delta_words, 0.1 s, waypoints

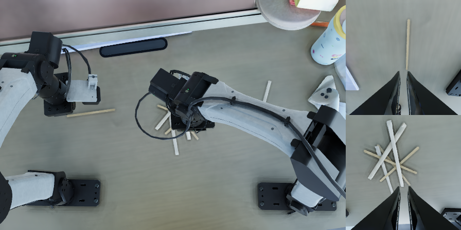R 32 792 181, 0 100 0, 100 0 4, 18. L -289 783 235, 2 100 1, 14 1 -99, 16. Camera 856, -2 97 25, 100 2 0

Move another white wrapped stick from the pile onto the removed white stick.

R left 10 down 14 away 1 ccw 5 close 1 L right 1 tipaway 0 close 1
